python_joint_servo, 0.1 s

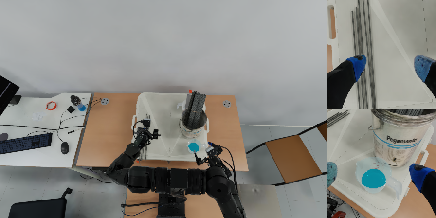R joints -44 30 12 115 16 25 -1, 222 -160 193, 80 45 -40, 52 -85 7, 93. L joints -15 -42 35 98 -49 25 44, 339 164 140, 61 -13 -78, -11 -99 8, 63. Camera -81 45 1240, 47 3 -88, 4 -100 -1
right.servo_j([-0.769, 0.525, 0.209, 2.012, 0.283, 0.430, -0.013])
right.gripper.move(0.093)
left.servo_j([-0.258, -0.734, 0.607, 1.718, -0.857, 0.428, 0.767])
left.gripper.move(0.063)

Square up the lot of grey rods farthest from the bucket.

left.servo_j([-0.272, -0.726, 0.578, 1.598, -0.858, 0.376, 0.842])
left.gripper.move(0.068)
